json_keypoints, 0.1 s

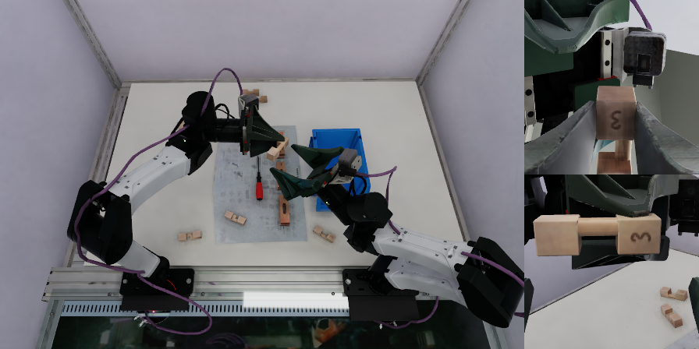R 211 -44 316, 57 67 47, 81 -55 -20, 87. L 250 -26 334, -3 -100 -1, 22 -2 97, 19. Camera -173 1 948, 48 2 -88, 1 -100 -2
{"right": {"points": [142.7, -124.5, 259.6, 168.0, -14.2, 326.3, 254.6, -73.1, 305.3]}, "left": {"points": [253.4, 94.4, 335.3, 254.1, -25.9, 352.5, 245.6, -25.2, 314.9]}}

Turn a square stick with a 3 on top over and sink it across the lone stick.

{"right": {"points": [149.1, -114.3, 278.7, 170.3, -8.6, 353.9, 258.5, -65.5, 332.6]}, "left": {"points": [253.6, 94.3, 335.0, 252.3, -25.9, 343.0, 247.9, -25.5, 323.5]}}
